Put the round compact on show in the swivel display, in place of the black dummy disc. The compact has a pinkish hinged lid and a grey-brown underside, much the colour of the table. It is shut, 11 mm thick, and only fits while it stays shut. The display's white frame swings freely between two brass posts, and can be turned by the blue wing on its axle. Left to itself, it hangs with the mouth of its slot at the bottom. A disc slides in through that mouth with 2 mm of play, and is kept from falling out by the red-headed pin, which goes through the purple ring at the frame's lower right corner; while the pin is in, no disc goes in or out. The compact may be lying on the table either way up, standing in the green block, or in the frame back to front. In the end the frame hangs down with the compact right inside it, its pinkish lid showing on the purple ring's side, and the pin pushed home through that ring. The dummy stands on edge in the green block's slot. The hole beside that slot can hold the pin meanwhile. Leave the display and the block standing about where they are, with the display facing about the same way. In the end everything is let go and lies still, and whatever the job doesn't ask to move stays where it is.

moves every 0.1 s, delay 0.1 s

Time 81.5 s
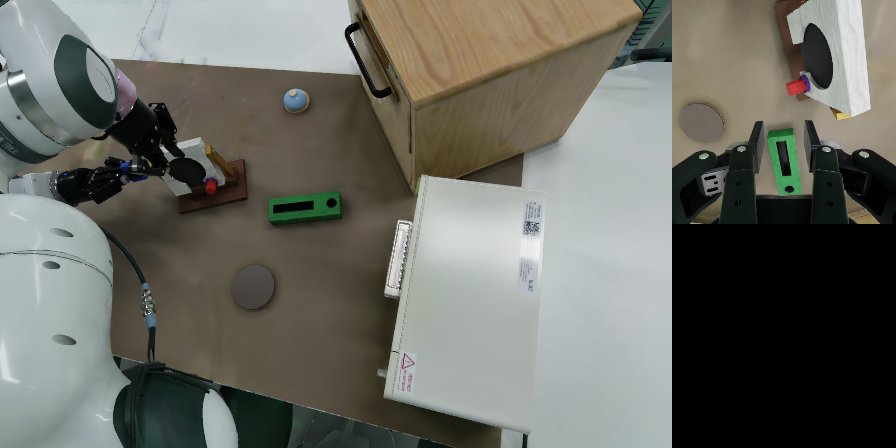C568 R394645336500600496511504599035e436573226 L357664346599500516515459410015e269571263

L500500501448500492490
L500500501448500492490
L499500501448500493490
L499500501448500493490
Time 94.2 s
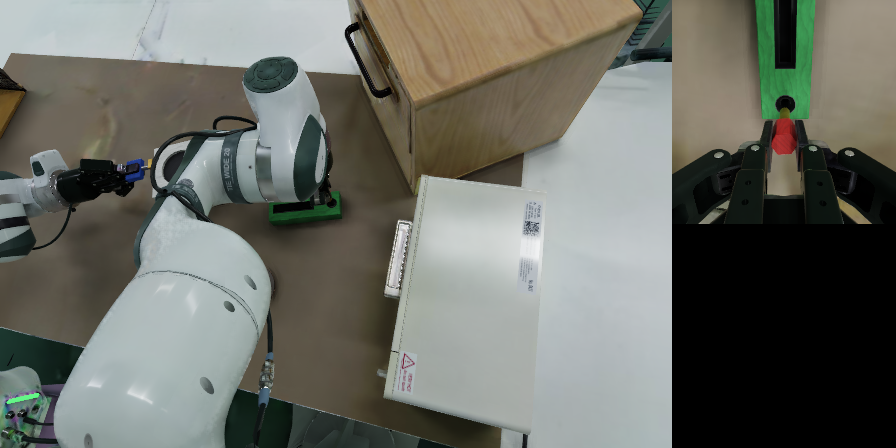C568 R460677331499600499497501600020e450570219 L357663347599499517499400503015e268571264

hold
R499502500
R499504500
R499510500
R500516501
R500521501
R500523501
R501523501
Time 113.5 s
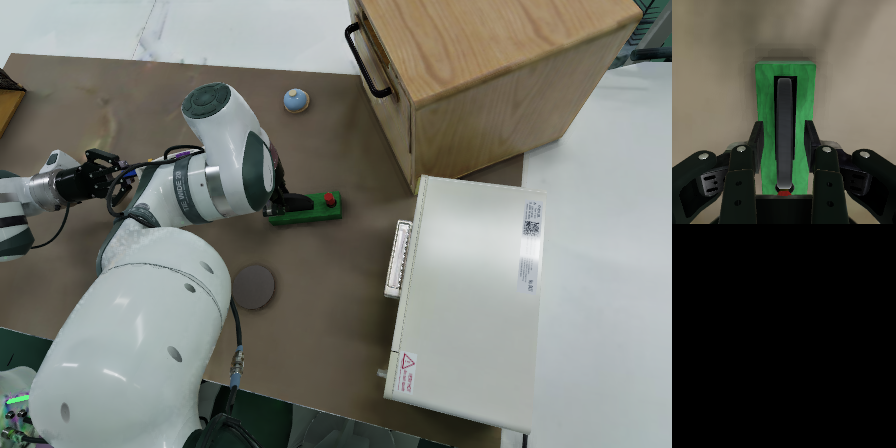C568 R435683330500600500496500600036e446570220 L357663347599501517488434574015e266571263

R501497500
hold
hold
hold
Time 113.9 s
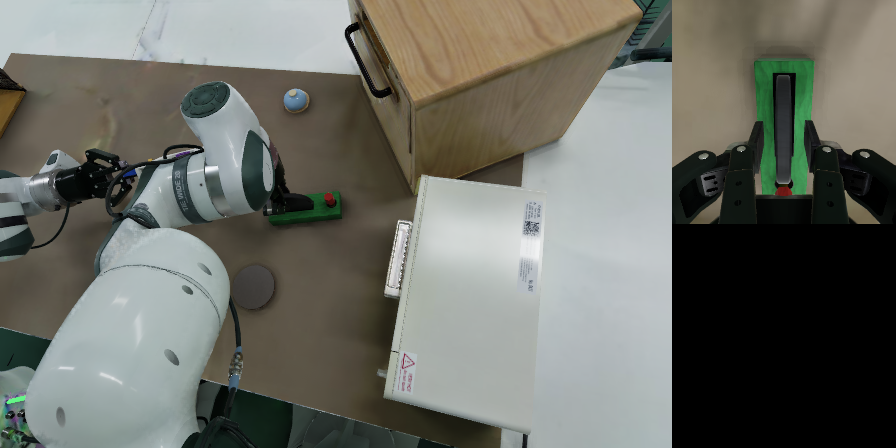C568 R436682330500600500496500600036e446570220 L357663347599501517488434574015e266571263

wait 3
R500494499 L500500500503500500490
R500488500 L500500500506500501490
R500474500 L500500500513500501490
R499462500 L500500500518500502490
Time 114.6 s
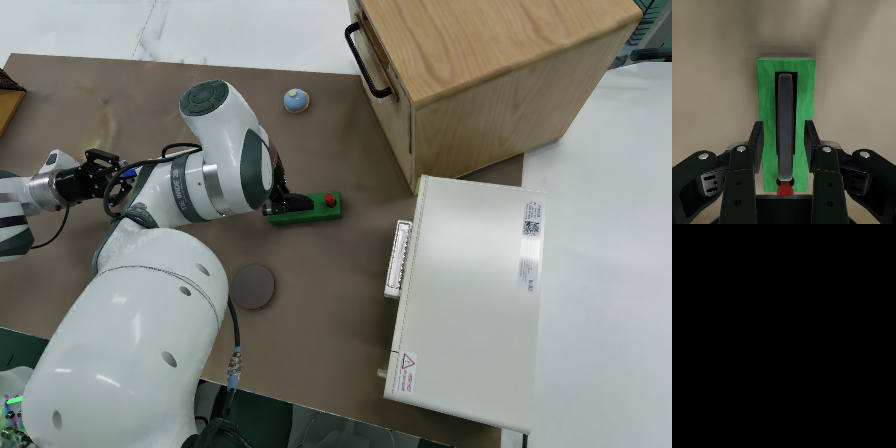C568 R436680330501600499496501600036e445569218 L357663347599501517489430570015e266571263

R497461490500504501500 L500500500522500503490
R493465480501508502500 L500500500525500503490
R491482466501513503540 L500500500524500503490
R491496456501517502540 L500500500523500503490
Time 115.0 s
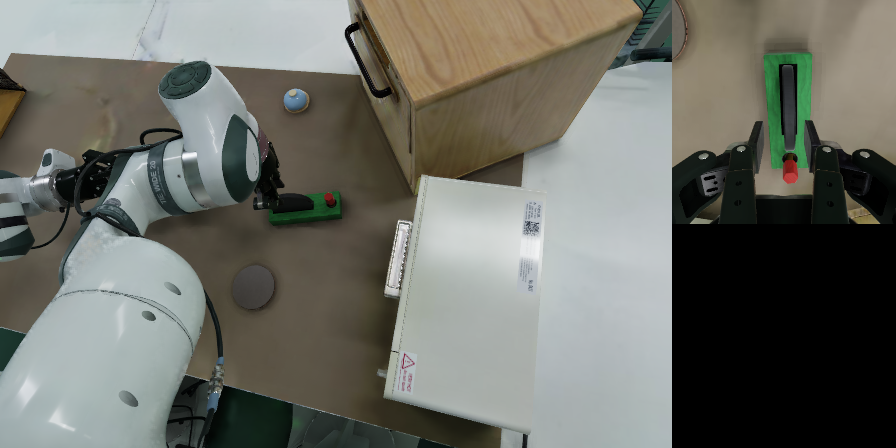C568 R436671328501600500501500600036e443567213 L357663347599501517491416554015e267571263

R493506453500517502540 L500500501519499502490
R494512452501519501536 L500500501519499502490
R493514453503520501523 L500500501520499502490
R494513461504518501511 L500500501518499501490
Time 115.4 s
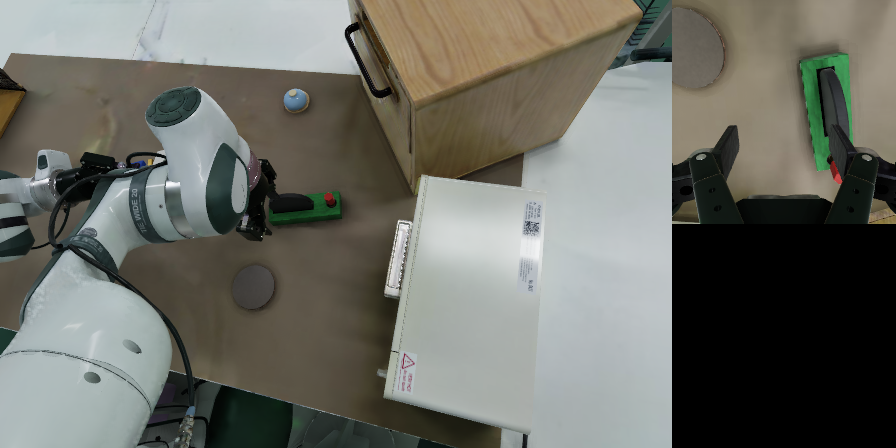C568 R433672313500600497521503598085e437564202 L357663347599501517495405532015e267571263

R492514460504520501500 L500500501518499501490
R491514459504522501500 L500500502519499501490
R492512468504518500500 L500500502515499501490
R492513466505520500500 L500500502512499501490
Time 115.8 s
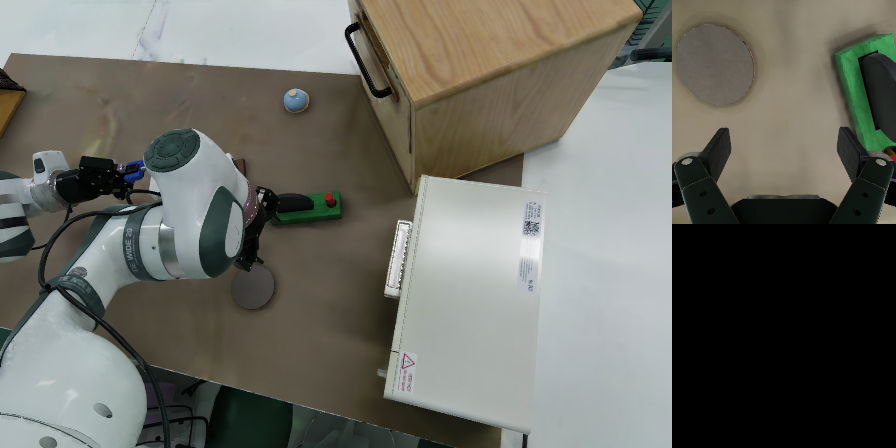C568 R431676301499600497539503592085e432562193 L357663346599500517498401513015e267571264

R490514464505523500500 L500500502510499500490
R492512473504517500500 L500500502507499500490
R492512472504519500500 L500500502504499499490
R490514472504522500500 L501500503
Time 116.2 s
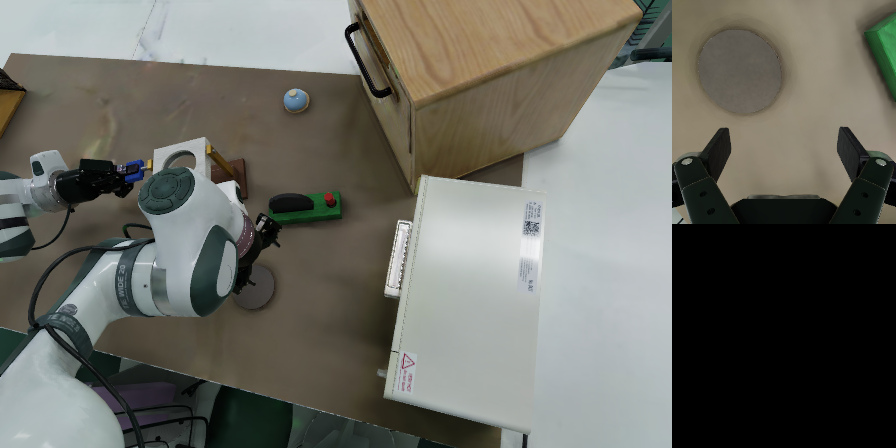C568 R428679292498600498556502583085e427563184 L357663346599500516499400505015e267571264

R488517469504526500500 L500500503
R488518469504526499500 L501500503
R492513477505519499500 L501500503
R494511482505518499500 L501500503
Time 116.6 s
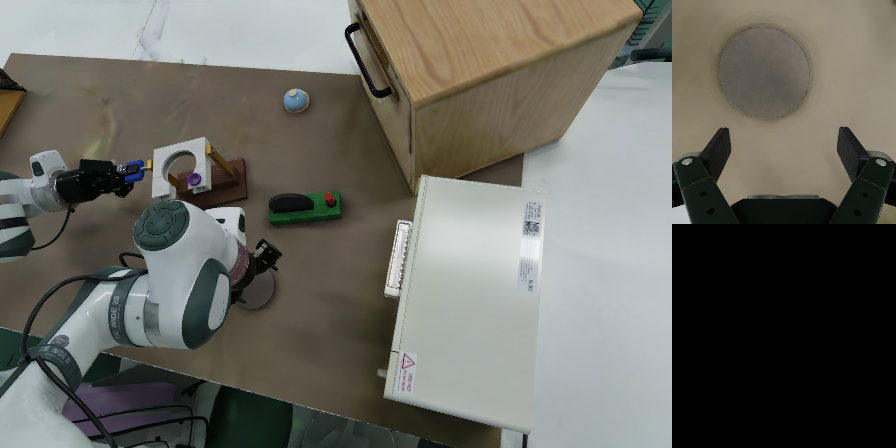C568 R424684283497600499574503568085e424564177 L357663346599499516498400504015e267571264

R494511485505519499500 L501500503
R494511487504518500500 L501500503
R494511489504517500500 L501500503
R495510493504515500500 L501500503
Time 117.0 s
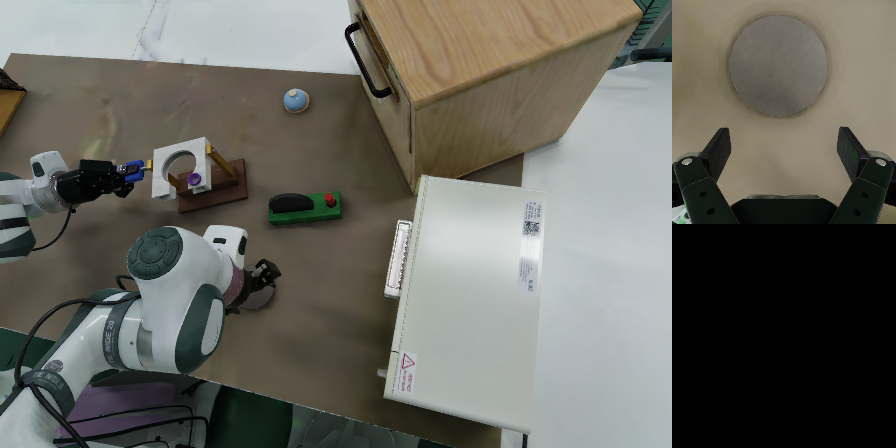C568 R421686278497600501584502554085e422565172 L357663346599498517497400504015e267571264

R495509495503513499500 L501500503
R495509496503512499500 L501500503
R496507498503510499500 L501500503
R496507499503510500500 L501500503
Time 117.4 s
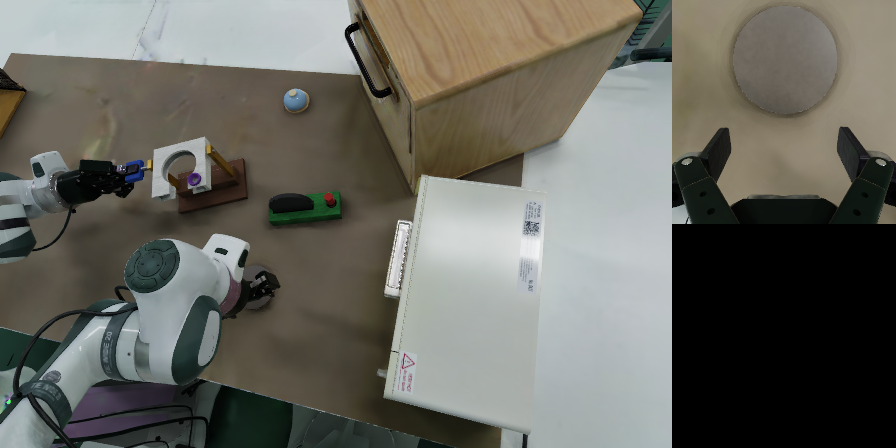C568 R420688276498600501589502545085e420565171 L357663346599498517497400504015e267571264

R496507499504510500500 L501500503
R498506500504508500500 L501500503
R499505500503505499500 L501500503
R500503501503503499500 L501500503
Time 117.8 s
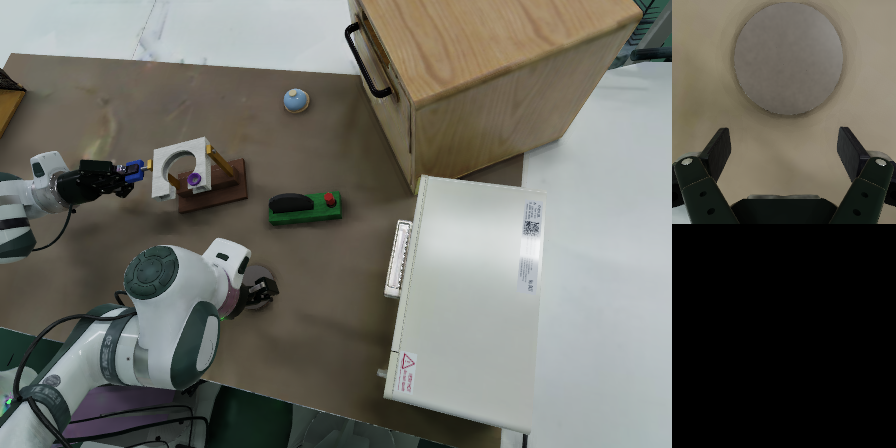C568 R419690274497600502593502537085e420565170 L357663346599498517497400504015e267571264

R500502502503502499500 L501500503
R501502503503501499500 L501500503
R501502503503501499500 L501500503
R501502502 L501500503
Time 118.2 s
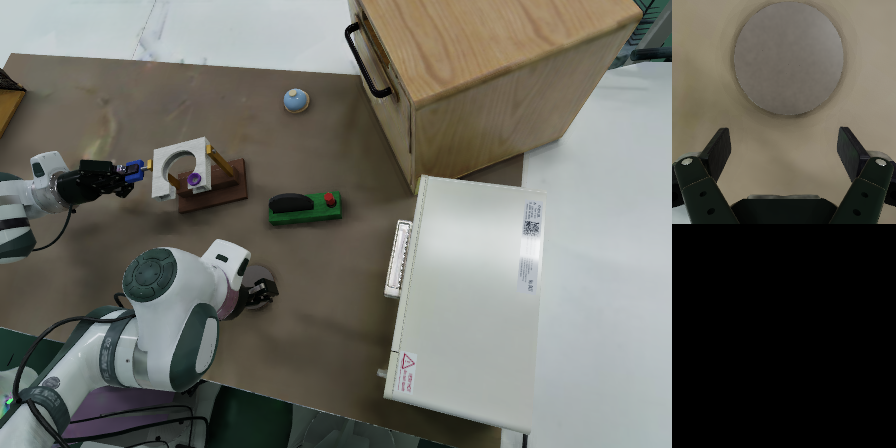C568 R418690275497600503593501536085e419566170 L357663346599498517497400504015e267571264

R502501501 L501500503
R503500501 L501500503
R503500502 L501500503
R502500502 L501500503
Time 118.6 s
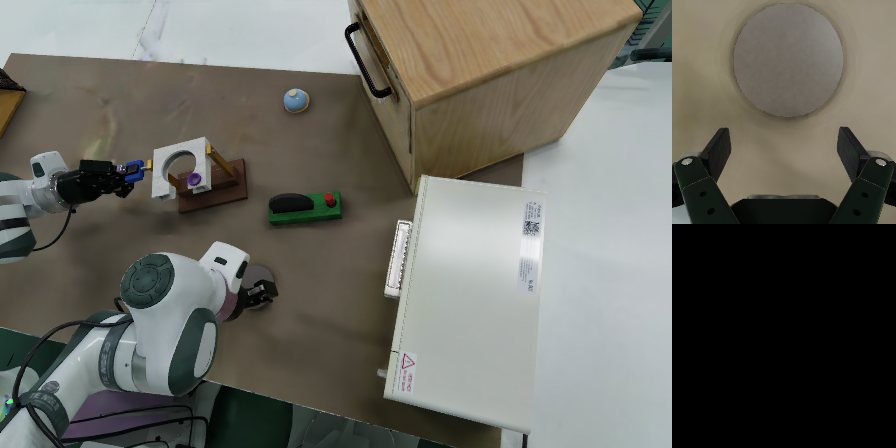C568 R418690275498600504593500536085e419566169 L357663346599498517497400504015e267571264

L501500503
L501500503
L501500503
R501505500 L501500503
R504510501 L501500503
R505513500 L501500503
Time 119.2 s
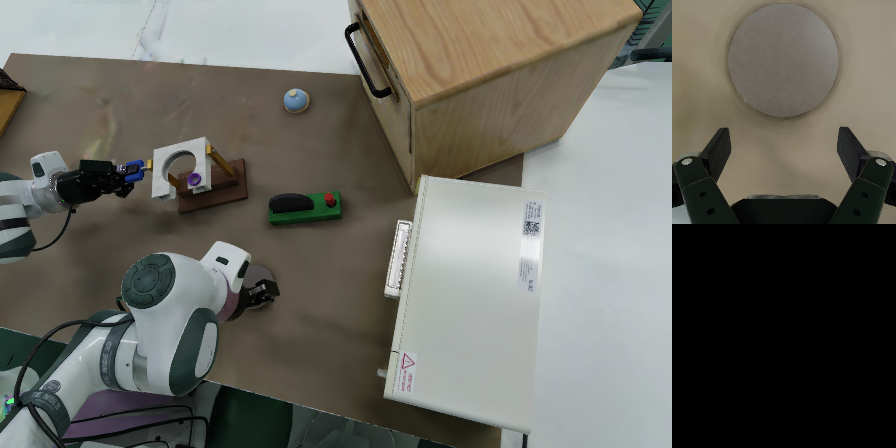C568 R419690275499600505594499535085e418566169 L357663346599498517497400504015e267571264

R505515500 L501500503
R502520500 L501500503
R500523501 L501500503
R499522501 L501500503
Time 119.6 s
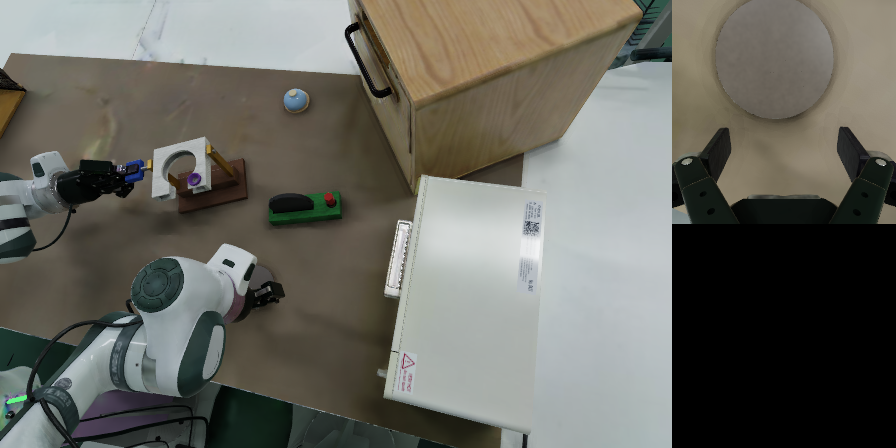C568 R421694275499600506594499534085e419565172 L357663346599498517497400504015e267571264

R499521500 L501500502
R499518501 L500500502
R499515501 L500500502
R499513500 L500500502
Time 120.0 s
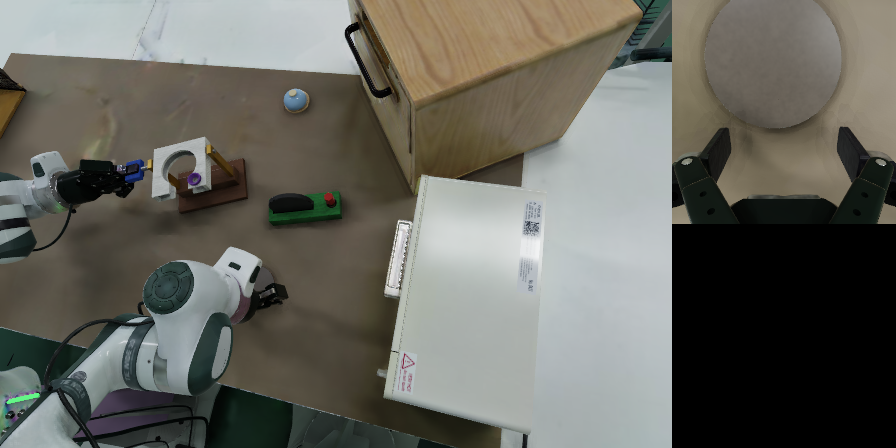C568 R421699275499600505594499535085e420564176 L357663346598498517497400504015e267571264

R499512500 L500500502
R499511500
R500510500
R500510500
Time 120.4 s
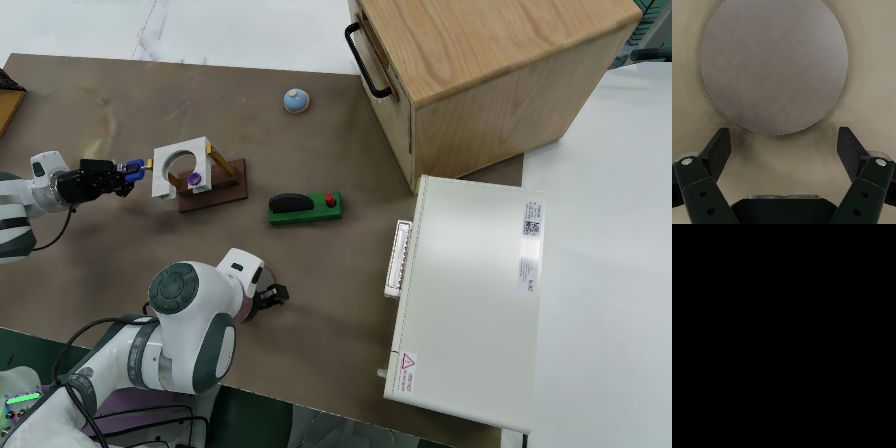C568 R421701275498600505594500535085e421564179 L357663347598498517497400504015e267571264

R500510500
R500509500
R500508500
R500507500
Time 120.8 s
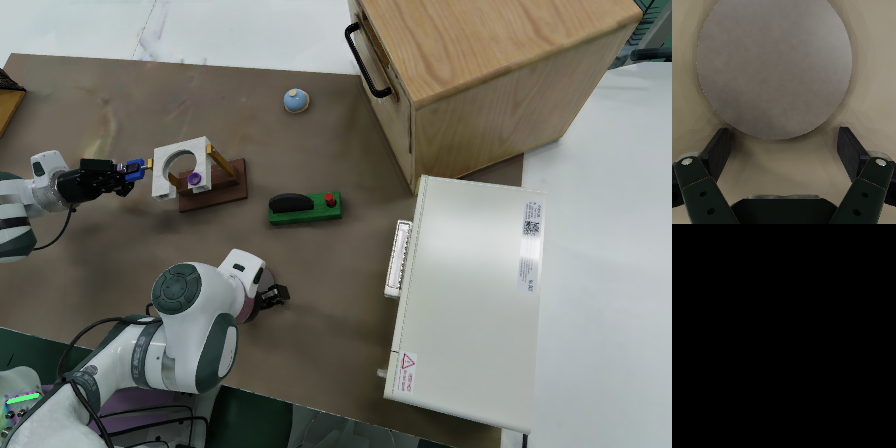C568 R420702275498600505594500535085e422564181 L357663347598498518497400504015e267571264

R500506500
R500505499
R500504499
R500504499
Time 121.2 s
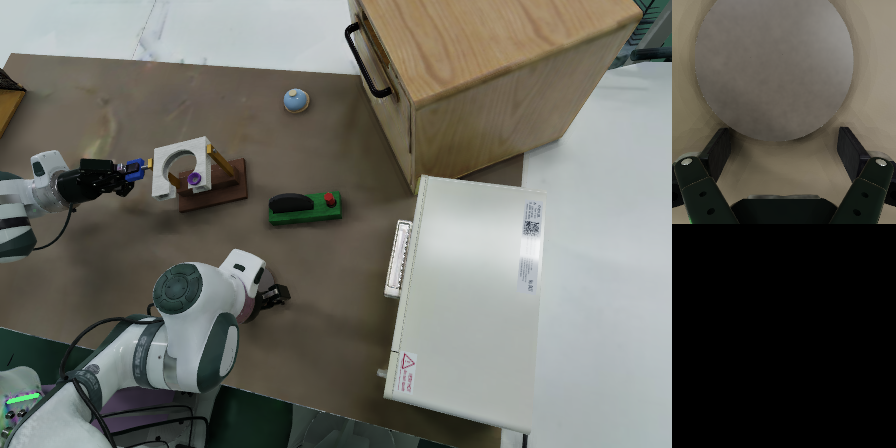C568 R421703275498600505593500536085e422564182 L357663347598498518497400504015e267571264

R500504499
R500504499
R500504499
R500504499
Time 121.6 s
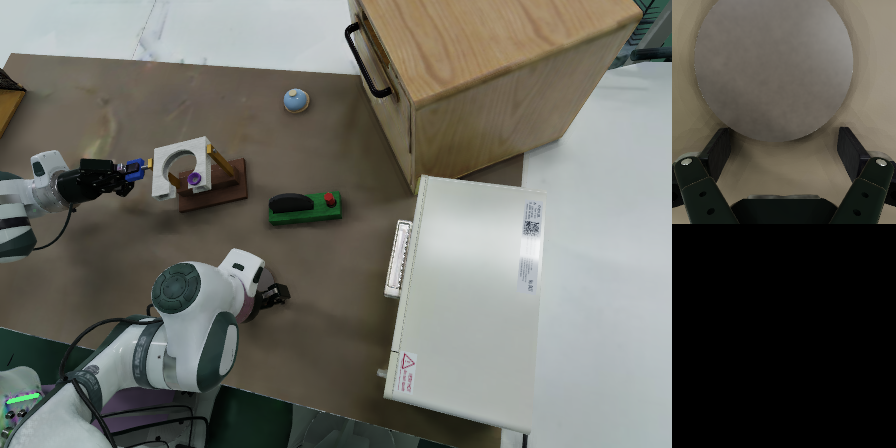C568 R421703276499600505593499536085e422564182 L357663347598498518497400504015e267571264

R500504498
R500504498
R500504498
R500504498
R500502499
R499501499
R498499502
R497497505
R495497510
R494497514
R492497517
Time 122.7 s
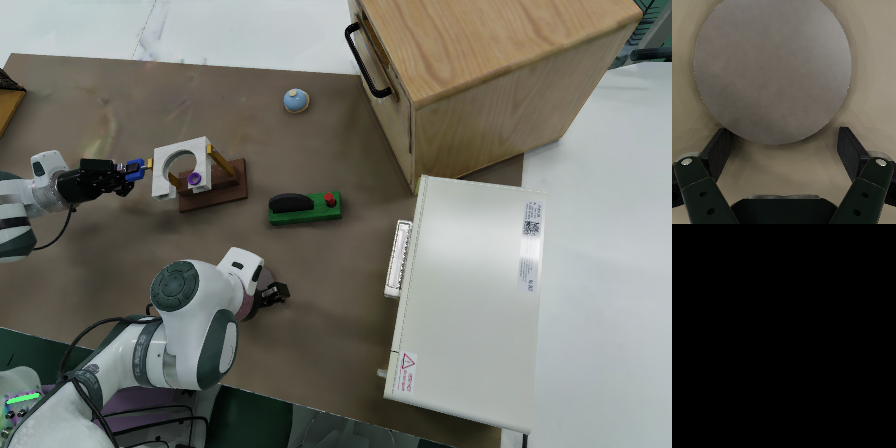C568 R420703277500600505593499536085e423563183 L357663347598498518497400504015e267571264

R491497518
R491498516
R493498513
R494499509
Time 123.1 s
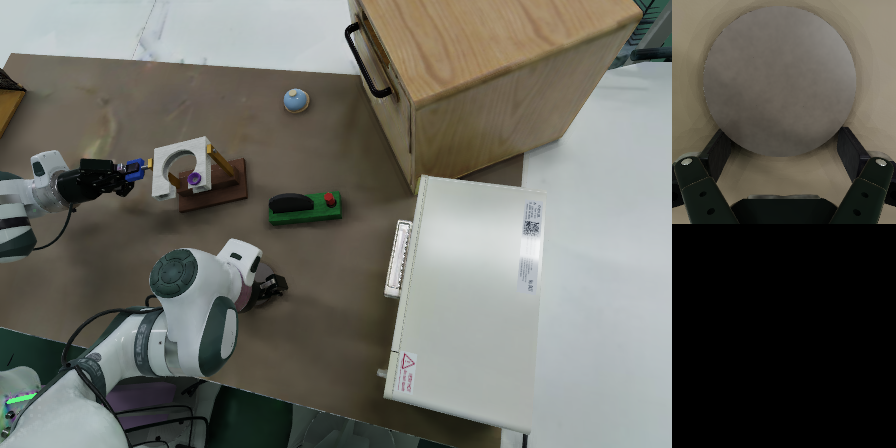C568 R419703280499600504593499536085e424563187 L357663347598498518497400504015e267571264

R496500507
R496501505
R497502503
R497502503
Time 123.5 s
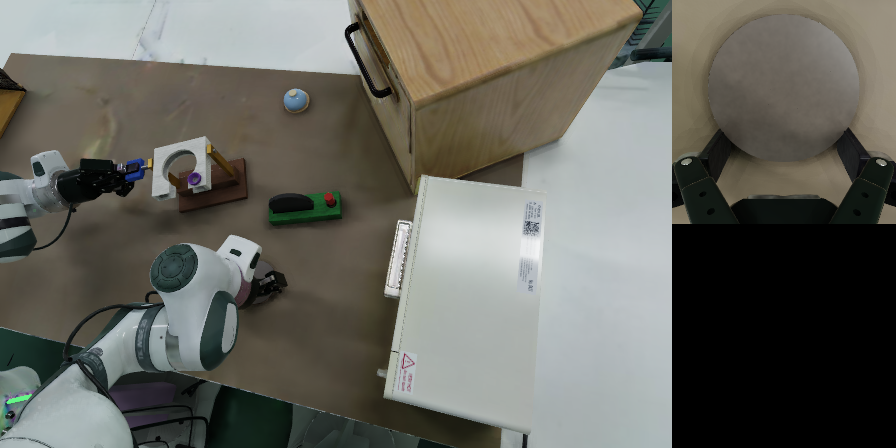C568 R419703282499600504593500536085e425563189 L357663347598498518497400504015e267571264

R497502502
R497502502500501501487
R497502502500501501487
R497502502500501501487
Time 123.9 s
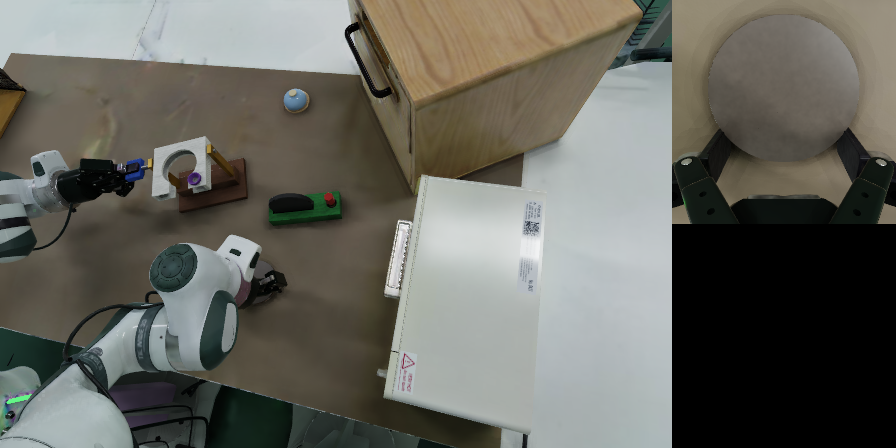C568 R419703282499600504593499536085e425563189 L357663347598498518497400504015e267571264

R497502502
R497502502
R497502502
R497502502
R497502502
R497502502
R497499502
R497495502
R497486502
R497477502
R493465504
R490455506499502501490
R479448513499504501490
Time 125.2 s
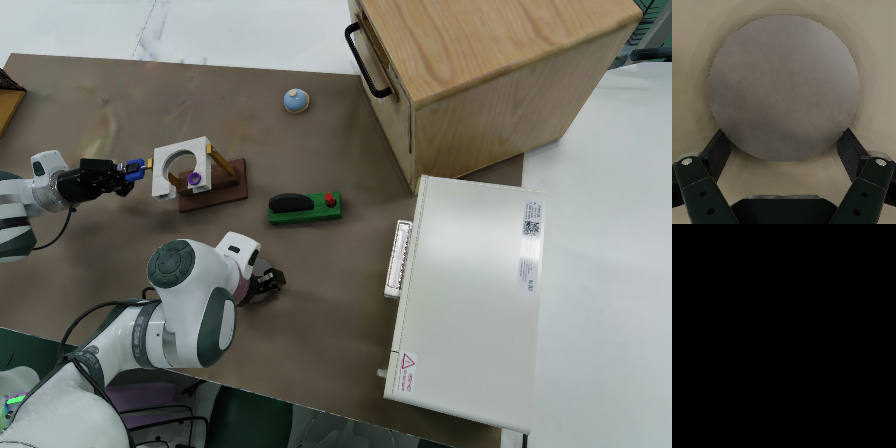C568 R418700283499600504594500535085e424563188 L357663347598498517498400504015e267571264

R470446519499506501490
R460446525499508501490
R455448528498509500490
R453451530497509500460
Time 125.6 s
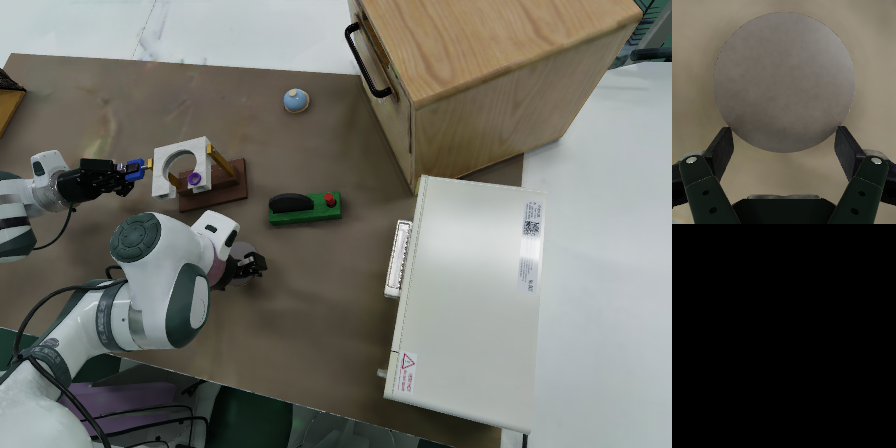C568 R411687290498600505596500530077e422563184 L357663347598498517498400504015e267571264

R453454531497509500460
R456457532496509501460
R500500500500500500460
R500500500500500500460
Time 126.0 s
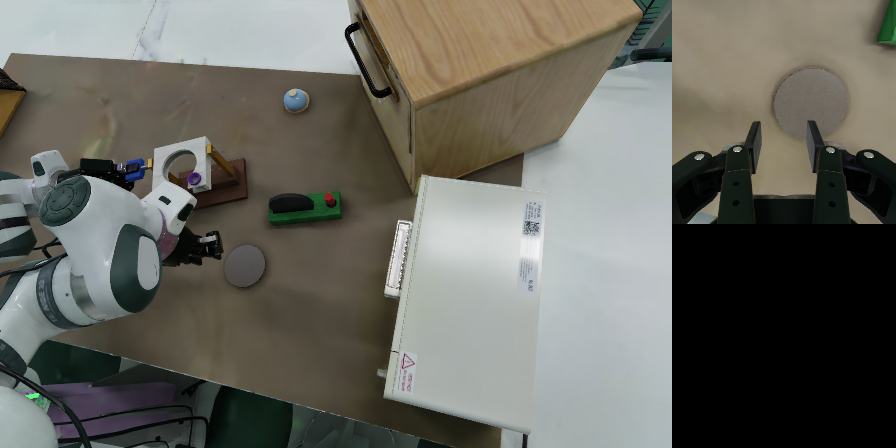C568 R398675299500600506598499522031e422563187 L357663347598498517498400504015e267571264

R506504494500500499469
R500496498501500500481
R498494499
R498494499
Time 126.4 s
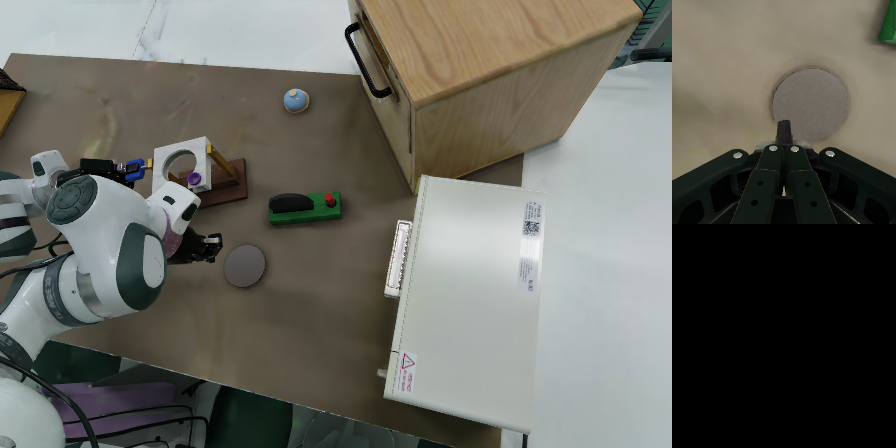C568 R400677298500600505598499521000e423563188 L357663347598498517498400504015e267571264

R498494499
R498496497501501500540
R499498495501503500540
R501502492501508500540
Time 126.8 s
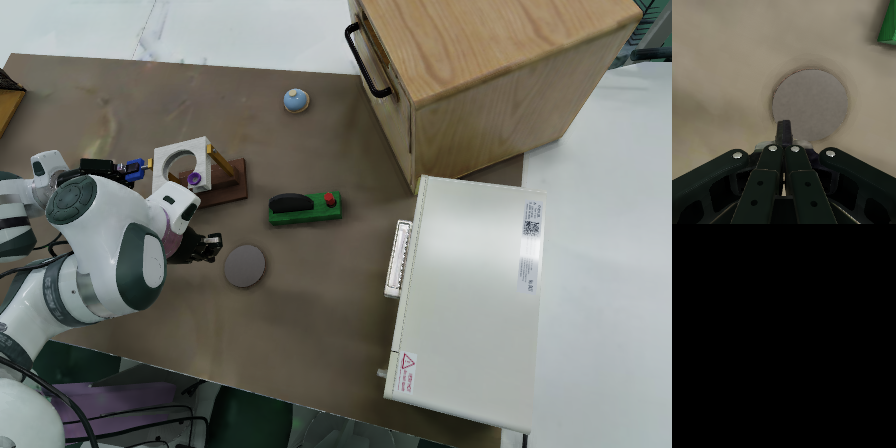C568 R400677298500600505598499521013e423563188 L357663347598498517498400504015e267571264

R502507488500513500540
R504511484501517500540
R505513483501519500540
R506513482501519500534
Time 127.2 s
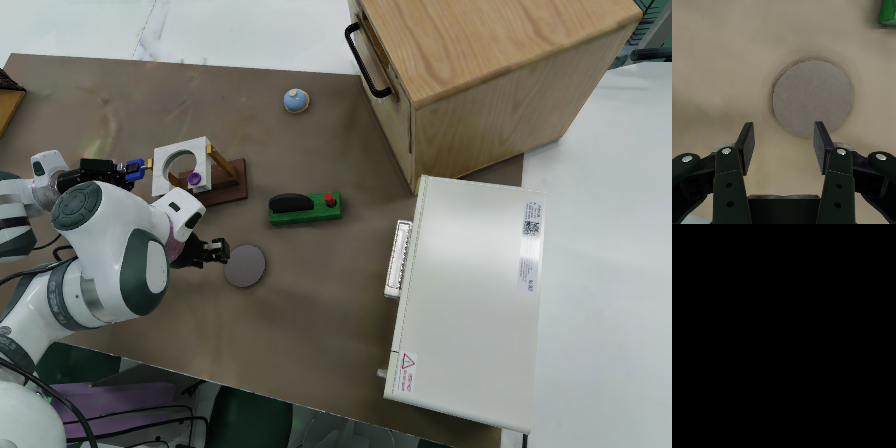C568 R400680296500600505600500507064e422564187 L357663347598498517498400504015e267571264

R507513482501520500522
R508512483501520500509
R508511485501518500500
R507508488502515499500
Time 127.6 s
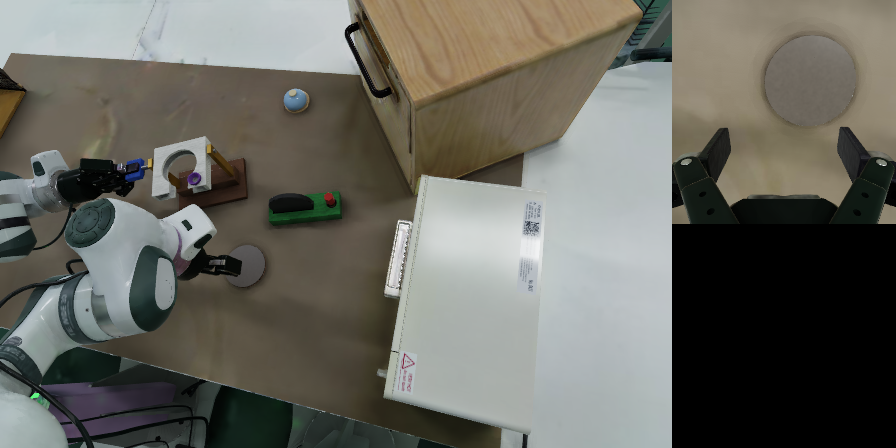C568 R402685291500600504599501488085e421564185 L357663347598498517498400504015e267571264

R505507490502512499500
R504506490501511499500
R504505490501511500500
R504504491501510500500
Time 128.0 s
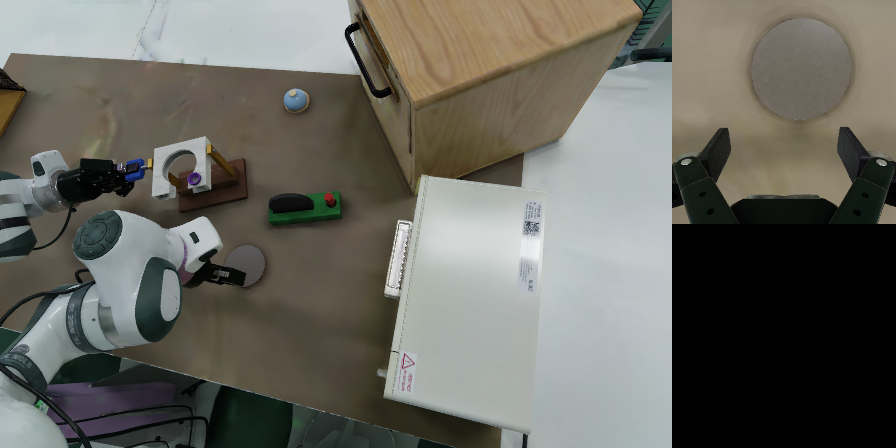C568 R402687289501600504598500478085e420564184 L357663347598498517498400504015e267571264

R504504492501509500500
R504504493501508499500
R503502494501506499500
R502500496501504499500
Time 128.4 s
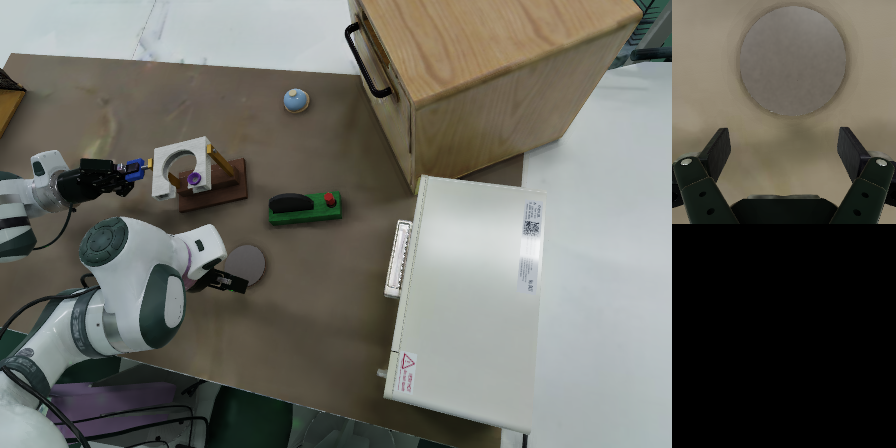C568 R403689287501600504595501470085e419564183 L357663347598498517498400504015e267571264

R502499497501503500500
R501498498
R501498498
R501498498
